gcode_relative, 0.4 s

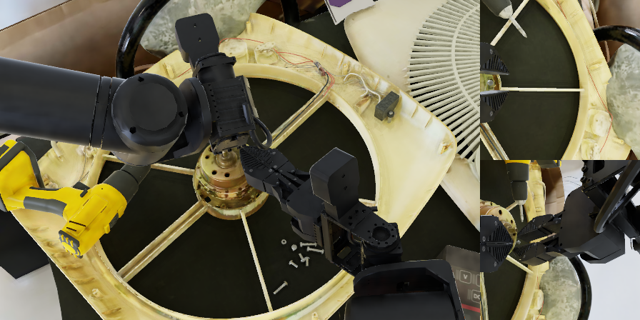R 568 217 134, 10 93 -36, 99 -11 -3, 0. L 578 294 113, 18 29 -94, 85 -52 0, 22. Camera 261 -27 848, 36 31 -88, 67 -74 1

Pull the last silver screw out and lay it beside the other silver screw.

T1 G91 G1 X0.0 Y0.0 Z1.0
T2 G91 G1 X0.0 Y0.0 Z0.0 A0.0 B0.0 C0.0 S0.0
